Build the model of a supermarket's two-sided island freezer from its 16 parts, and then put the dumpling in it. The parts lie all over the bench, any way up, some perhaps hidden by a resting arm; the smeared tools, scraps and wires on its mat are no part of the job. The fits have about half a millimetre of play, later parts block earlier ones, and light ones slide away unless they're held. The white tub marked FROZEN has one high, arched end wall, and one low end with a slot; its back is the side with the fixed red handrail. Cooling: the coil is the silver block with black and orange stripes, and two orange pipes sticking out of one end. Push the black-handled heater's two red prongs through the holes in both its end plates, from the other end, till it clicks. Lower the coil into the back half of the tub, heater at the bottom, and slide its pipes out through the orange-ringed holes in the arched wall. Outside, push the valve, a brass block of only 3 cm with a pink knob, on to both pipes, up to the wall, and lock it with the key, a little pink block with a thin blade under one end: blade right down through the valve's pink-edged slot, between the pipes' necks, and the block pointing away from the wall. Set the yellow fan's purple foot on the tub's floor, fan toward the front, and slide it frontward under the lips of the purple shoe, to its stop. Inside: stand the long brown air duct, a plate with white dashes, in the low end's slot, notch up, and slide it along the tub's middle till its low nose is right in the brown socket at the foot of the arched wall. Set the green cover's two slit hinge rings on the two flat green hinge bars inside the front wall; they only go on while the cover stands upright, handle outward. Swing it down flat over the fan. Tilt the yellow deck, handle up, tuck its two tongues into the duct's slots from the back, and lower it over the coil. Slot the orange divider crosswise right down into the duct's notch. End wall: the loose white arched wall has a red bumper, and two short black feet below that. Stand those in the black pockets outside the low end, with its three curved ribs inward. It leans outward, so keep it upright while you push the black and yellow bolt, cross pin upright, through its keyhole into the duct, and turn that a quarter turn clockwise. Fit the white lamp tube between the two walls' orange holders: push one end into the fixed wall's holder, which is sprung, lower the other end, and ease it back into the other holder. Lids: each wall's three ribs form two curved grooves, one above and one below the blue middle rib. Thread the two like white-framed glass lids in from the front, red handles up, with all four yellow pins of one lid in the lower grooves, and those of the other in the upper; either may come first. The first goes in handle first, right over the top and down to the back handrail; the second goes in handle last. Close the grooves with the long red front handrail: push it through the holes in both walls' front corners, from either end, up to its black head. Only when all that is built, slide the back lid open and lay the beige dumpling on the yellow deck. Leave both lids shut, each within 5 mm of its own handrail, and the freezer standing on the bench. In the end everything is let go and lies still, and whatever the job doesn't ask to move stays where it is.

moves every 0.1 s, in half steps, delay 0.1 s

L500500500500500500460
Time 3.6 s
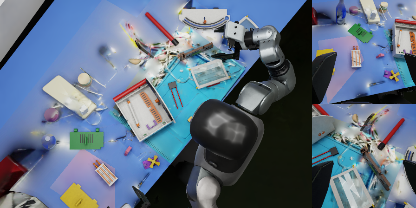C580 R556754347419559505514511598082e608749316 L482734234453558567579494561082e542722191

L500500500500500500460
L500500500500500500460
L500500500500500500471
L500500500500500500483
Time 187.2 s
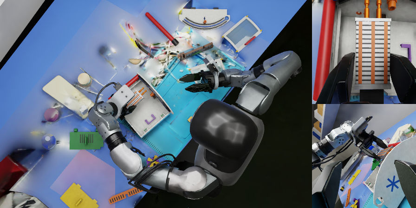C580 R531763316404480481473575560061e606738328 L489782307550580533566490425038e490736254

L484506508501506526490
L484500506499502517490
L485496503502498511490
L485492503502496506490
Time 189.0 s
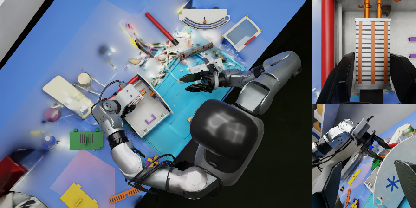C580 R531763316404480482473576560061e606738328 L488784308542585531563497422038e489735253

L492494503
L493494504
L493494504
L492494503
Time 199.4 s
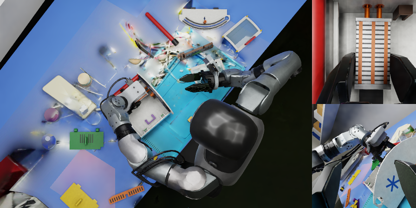C580 R531763316404480482473576560061e606738328 L492796313540586531564499423038e494741260

L505500504
L507500507
L510500508
L510500508
L514500510
L514500510
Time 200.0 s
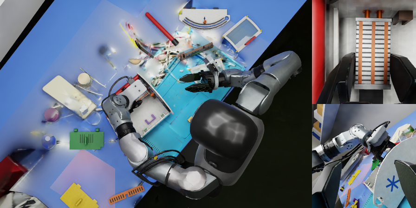C580 R531763316404480482473576560061e606738328 L493796315540586531563499423038e494741261

L512500507
L508500504
L504500502
hold
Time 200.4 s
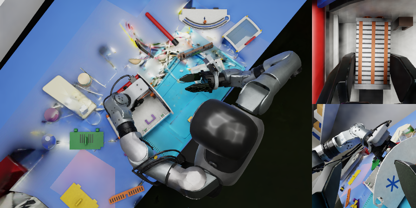C580 R531763316404480482473576560061e606738328 L495796316540586531564499423038e495741261

hold
hold
hold
R512504499511492498500
R522510497521486496500
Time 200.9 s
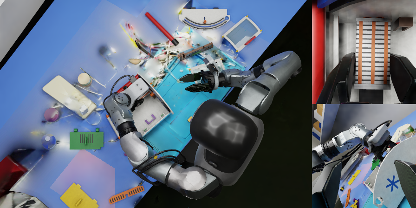C580 R531763316404480481473575560061e606738328 L495796316540586531564499423038e495741261

R525512498524482496500
R523512494525482498500
R524516493527482497500
R528518491529480497500
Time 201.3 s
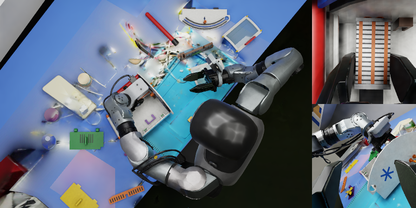C580 R535766316405486471469568566061e606735329 L495796316540586531564498423038e495741261

R527522489527480497500
R526524488527482497500
R524526486524482496500
R519520489519484497500
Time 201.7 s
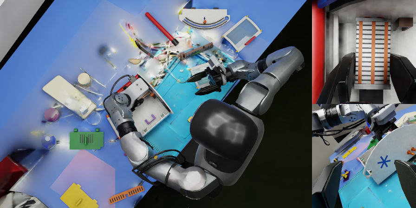C580 R540770314409493459463558573061e606734329 L495796316540586531564498423038e495741261

R518522488518486495494
R517524486521486496494
R519528485524484496500
R517526486519486497500
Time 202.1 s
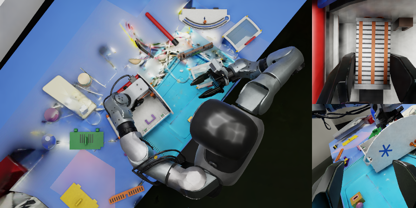C580 R543774312413500451458551575056e606734329 L495796316540586531564498423038e495741261

R516526487519486497500
R514528486519486497500
R515530483521484496500
R515528483521486496500
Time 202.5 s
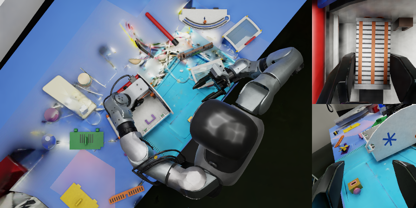C580 R546778310417508445453543577056e606735329 L495796316540586531564498423038e495741261

R513528484521484496495
R511530483519484497495
R511532481521484496500
R512530482518486495500
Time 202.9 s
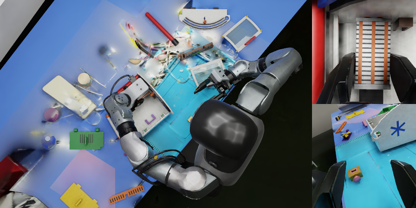C580 R548783307423516439446534577051e606736329 L495796316540586531564498423038e495741261

R509528482519486497500
R506528484519486497500
R506528484518486495500
R506526487518488495500
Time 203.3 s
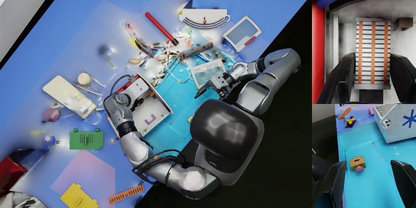C580 R549787304428524435440527576051e605737329 L495796316540586531564498423038e495741261

R504520488514490496500
R503516486512490497500
R499514488512492497500
R499514488512492497500
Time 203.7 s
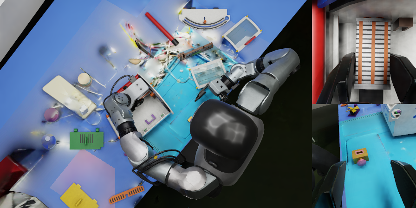C580 R550790303433531433437522574051e605738329 L495796316540586531564498423038e495741261

R501514490512492497500
R500514493511492498500
R501512494511492498500
R501512494511492498500
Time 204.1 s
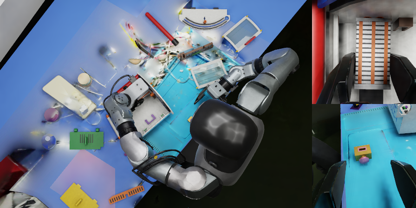C580 R549792301436537432433518572051e604738330 L495796316540586531564498423038e495741261

R501508494508494497500
R499508496508494497500
R499508496509494499500
R499508496509494499500
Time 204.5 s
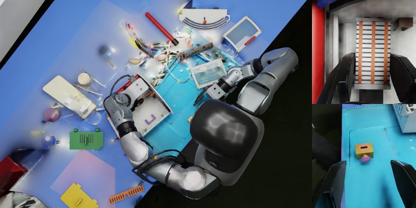C580 R549794300439540432431515571051e604738330 L495796316540586531564498423038e495741261

R499508496509494499500
R497508495509494499500
R497508495511494498500
R498508494509494496500
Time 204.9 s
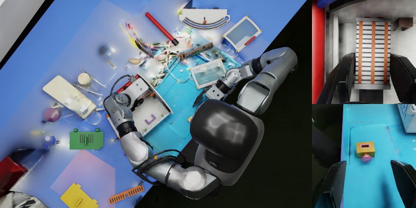C580 R549795299441543432429512569051e603738330 L495796316540586531564498423038e495741261

R498508494508494497500
R499508496509494499500
R499508498509494499500
R499504498504496499500
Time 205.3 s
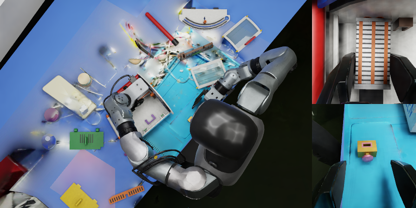C580 R548796298444548432426509567051e603738331 L495796316540586531564498423038e495741261

hold
hold
hold
R494504494
R491506489
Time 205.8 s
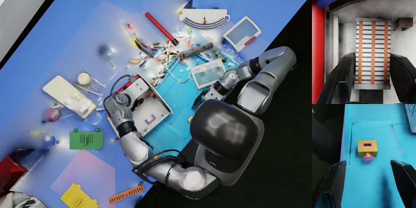C580 R548796298445549432426508566051e603738331 L495796316540586531564498423038e495741261

R488506486
R489504488
R491506489
R491506489
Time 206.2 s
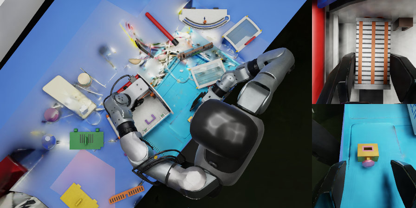C580 R546797296445549432425508566051e602740331 L495796316540586531564498423038e495741261

R492506491
R493506493
R493504493
R493504493
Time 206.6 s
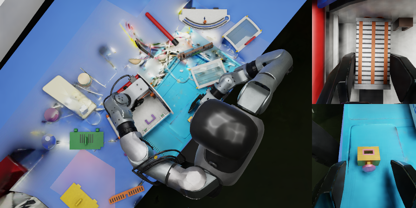C580 R545798294445549432425508566051e601742330 L495796316540586531564498423038e495741261

R494504494
R494504494
R494504494
R494504494
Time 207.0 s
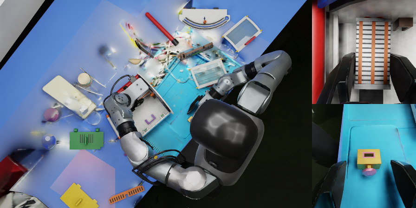C580 R544799293445549432425508566051e601743330 L495796316540586531564498423038e495741261

R494506494
R494506494
R494506494
R497504495
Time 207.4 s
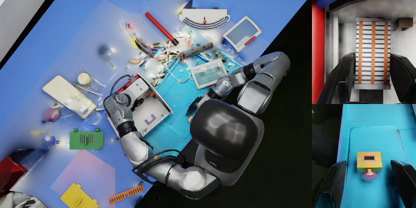C580 R543800292445549432425508566051e600744329 L495796316540586531564498423038e495741261

R494504494
R495502496
R498502497
hold
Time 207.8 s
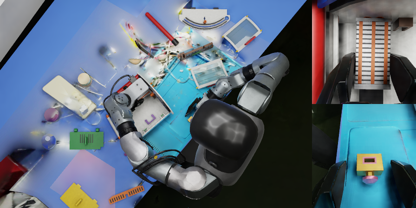C580 R542801292446549432425508566051e600745329 L495796316540586531564498423038e495741261

hold
hold
hold
R497498499498500501460
R497498499498500501460
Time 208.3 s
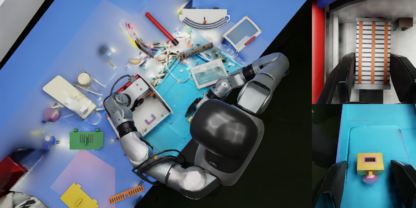C580 R542801292445549432425508566044e600745329 L495796316540586531564498423038e495741261

R500498500498500501464
R500498500498500501474
R500498500500500500473
R499498498500500500473
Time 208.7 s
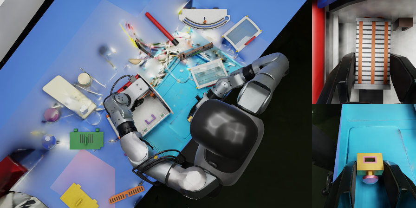C580 R542801292445549432425508566028e600745329 L495796316540586531564498423038e495741261

R504490502
R506480506
R507470507
R503466508
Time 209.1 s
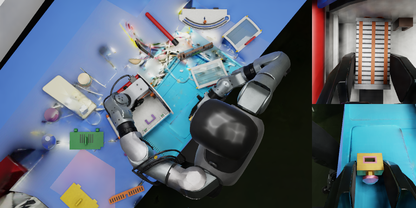C580 R543800292446550432425508565028e600744329 L495796316540586531564498423038e495741261

R502464506
R497462502
R496462501
R494462499
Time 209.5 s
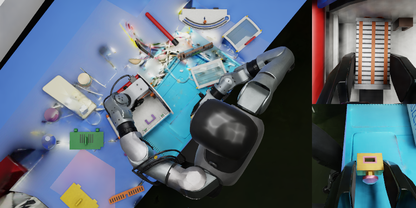C580 R544794293446550432425507565028e602739331 L495796316540586531564498423038e495741261

R496472501
R497470499
R497468499
R497462499499500498490
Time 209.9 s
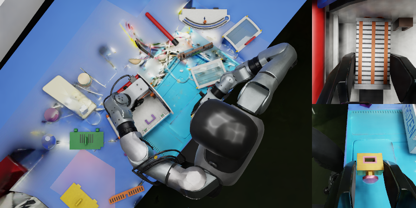C580 R544789293446550432425507565028e602735333 L495796316540586531564498423038e495741261

R494462499
R497472499
R497472499
R497468499
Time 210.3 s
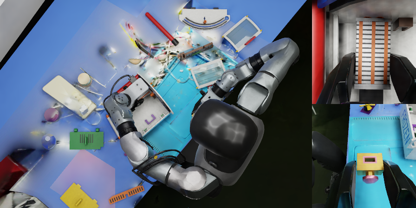C580 R544784293447550432424508565028e602729335 L495796316540586531564498423038e495741261

R496462498
R496460498
R496472498
R494482499
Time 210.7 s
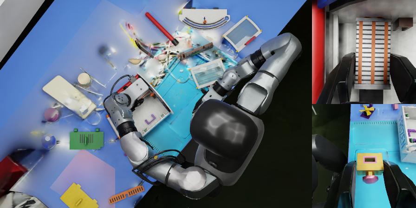C580 R545779294447551432425508565028e601724336 L495796316540586531564498423038e495741261

R494490499
R497494499
R497496499
R497496499
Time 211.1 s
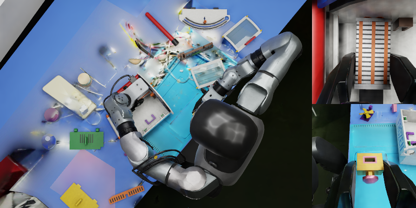C580 R544778293446550432425508565028e600723336 L495796316540586531564498423038e495741261

R497496499
R497496499
R497496499
R497496499
R497496499
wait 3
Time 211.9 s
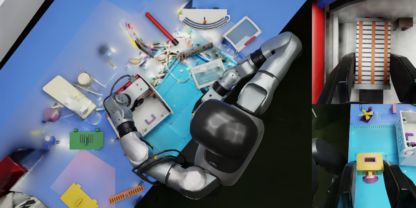C580 R544777293446549432425508566028e600723336 L495796316540586531564498423038e495741261

hold
R498502504e500500500
R493508514505498504490e500508500
R482518531512498507490e502520499
R470526549517498511490e501534497
R459534565522498512490e496544498
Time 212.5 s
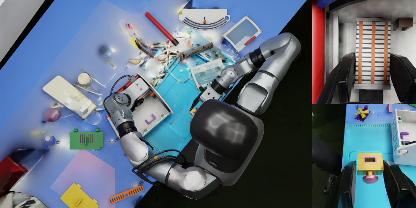C580 R541779296444550433425504566028e600725336 L495796316540586531564498423038e495741261

R452538583526500509490e492552498
R444540593524502508490e483558497
R439538603523506506490e476562497
R438534606518510502490e468564495
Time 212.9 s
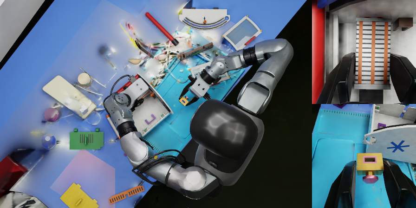C580 R532784309441553439425491565028e598735335 L495796316540586531564498423038e495741261

R442532604513512498490e461562492
R443528595508514497490e453560491
R448526585501516494490e447554489
R456524568492516491490e446548488
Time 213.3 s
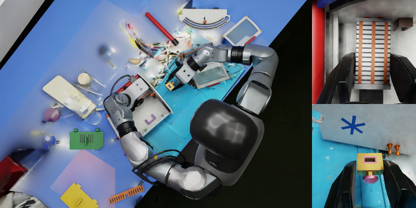C580 R520789323437555445429488569028e591746334 L495796316540586531564498423038e495741261

R461522550486514490490e443540487
R466520532482510491490e445534486
R472518519480506492490e448526487
R478516507480504492490e455518489
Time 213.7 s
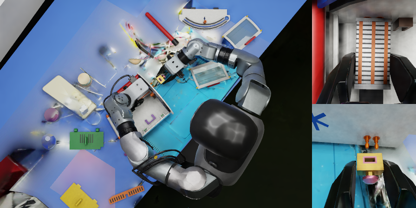C580 R513793329436552443433499574028e581754331 L495796316540586531564498423038e495741261

R485510503486502493490e466512492
R488504501491500497490e478506496
R492500503e487502499
R495498503
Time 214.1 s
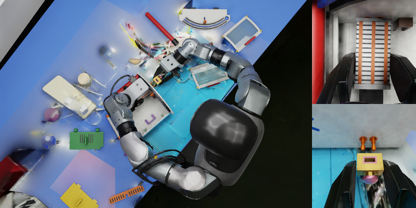C580 R511795329438549439434509574028e576757329 L495796316540586531564498423038e495741261

R494494502
R494494502
R494494502
R494494502
R494494502
R495496503
R497498502
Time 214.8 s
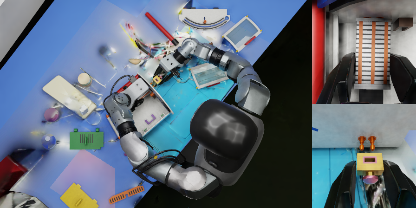C580 R510795329438548439434509574028e575757329 L495796316540586531564498423038e495741261

hold
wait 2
R498500497
R497502495501502502490
R496502493
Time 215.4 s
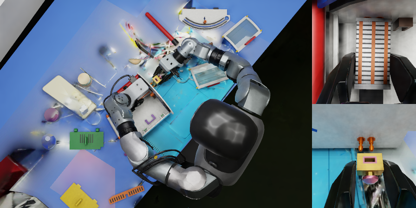C580 R510795329438548439433508574028e575757329 L495796316540586531564498423038e495741261

R497504492
R499506491502502499490
R499506491
R500506493
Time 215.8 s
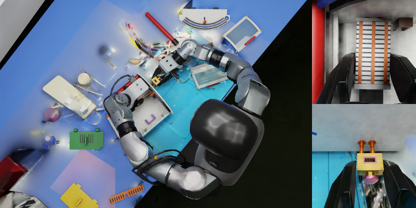C580 R509795328437548439434507575028e575757329 L495796316540586531564498423038e495741261

R499504496
R501504497
R503504498
R503504498
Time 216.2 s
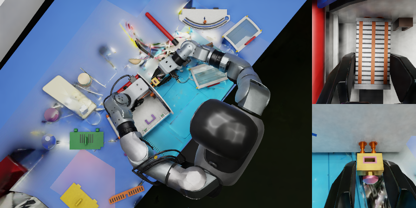C580 R509795327437548440434507575028e575757329 L495796316540586531564498423038e495741261

hold
hold
hold
hold
hold
hold
hold
hold
hold
hold
R498500501
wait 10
R499500498
R495500496
R495500496
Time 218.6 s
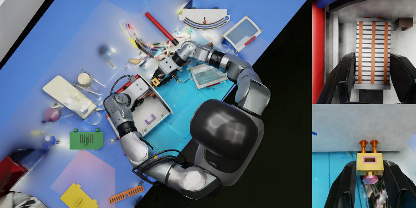C580 R509795327437549440434508575028e575757329 L495796316540586531564498423038e495741261

R495500496
R495500496
R495500496
R494500494
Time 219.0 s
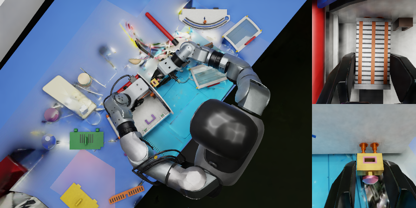C580 R508795326437549440434508575028e575758328 L495796316540586531564498423038e495741261

R494500494
R495500496
R496500498
hold
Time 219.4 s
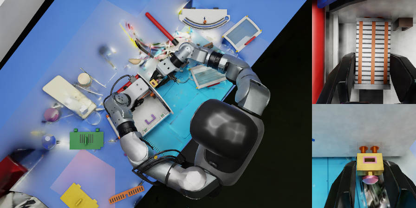C580 R507795326437549440434507575028e574758328 L495796316540586531564498423038e495741261

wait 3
R498500497
R495500496
R495500496
R494500494
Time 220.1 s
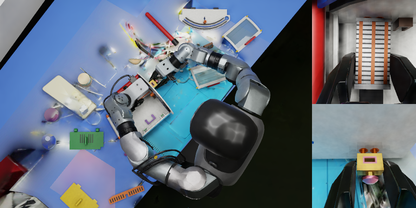C580 R507795325437549440434507575028e574758328 L495796316540586531564498423038e495741261

R494500494498500501490
R494500494
R495500496
R495500496
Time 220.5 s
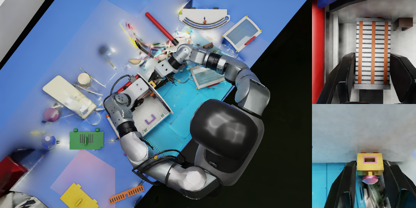C580 R506795324437548439434508575028e573758328 L495796316540586531564498423038e495741261

R495500496501502502490
R498500497
R498500497
hold
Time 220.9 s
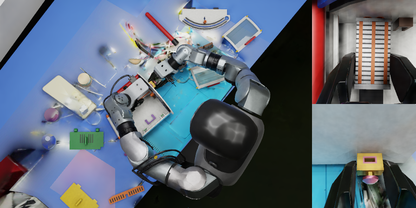C580 R505795324436548440435507575028e573758328 L495796316540586531564498423038e495741261

hold
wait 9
R498500497498500501518
R498500497498500501518
R499500498498498501514
